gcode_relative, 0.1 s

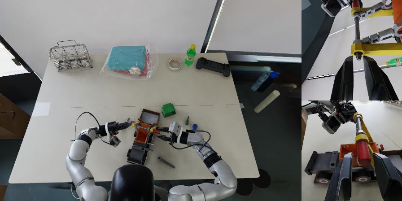R 285 -88 157, 32 91 -26, 94 -34 -6, 27. L 327 51 155, 12 -96 23, 46 -15 -87, 14. Camera -5 -37 995, 48 -2 -88, -3 -100 1

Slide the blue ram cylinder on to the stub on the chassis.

T1 G91 G1 X-1.2 Y-12.1 Z-2.6 A-3.6 B-1.2 C3.2 S27.9
T2 G91 G1 X-2.5 Y5.1 Z-3.1 A2.5 B-0.3 C0.5 S13.9
